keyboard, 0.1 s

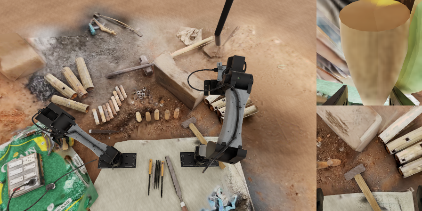R 272 662 430, 1 89 45, 100 0 -2, 98. L -596 1022 272, -5 83 -55, 96 20 21, 43. Camera 1064, 0 89 46, 100 0 0

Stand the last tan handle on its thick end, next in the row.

L> x1
